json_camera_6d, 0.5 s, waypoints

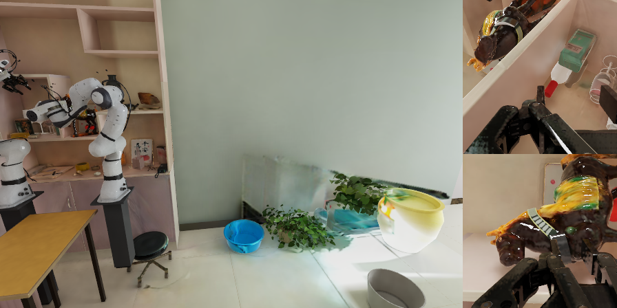R -1221 -324 1638, -10 -28 95, 6 95 29, 30. L -1442 -441 1549, 28 51 81, -83 55 -6, 60. Camera 711, 0 -96 -29
{"right": {"position": [-1.221, -0.324, 1.638], "rotation": [0.993, -0.090, 0.077, 0.064, 0.955, 0.290], "gripper": 0.030}, "left": {"position": [-1.442, -0.441, 1.549], "rotation": [0.476, 0.662, -0.579, -0.834, 0.549, -0.057], "gripper": 0.060}}

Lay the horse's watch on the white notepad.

{"right": {"position": [-1.267, -0.319, 1.645], "rotation": [0.989, -0.119, -0.090, 0.142, 0.935, 0.324], "gripper": 0.030}, "left": {"position": [-1.447, -0.462, 1.549], "rotation": [0.381, 0.728, -0.570, -0.865, 0.498, 0.058], "gripper": 0.060}}
